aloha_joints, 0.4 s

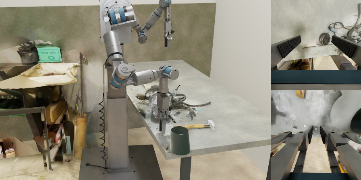R joints 102 -46 -116 -100 45 91 13, 232 -411 33, 0 0 -100, 21 -98 0, 22. L joints -123 -80 108 -117 -31 140 -37, 411 401 324, 3 -2 -100, 2 -100 2, 93. Torso joints 193. Base. Camera -75 -1976 857, 9 93 -34, 100 -10 0
[-2.138, -1.389, 1.891, -2.042, -0.539, 2.443, -0.647, 0.99, 1.785, -0.795, -2.016, -1.751, 0.785, 1.590, 0.227, 0.24, 0.193, 0.000, 0.000, 0.000]

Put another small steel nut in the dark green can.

[-2.138, -1.389, 1.891, -2.042, -0.539, 2.443, -0.647, 0.99, 1.779, -0.813, -2.039, -1.702, 0.765, 1.542, 0.213, 0.23, 0.193, 0.000, 0.000, 0.000]
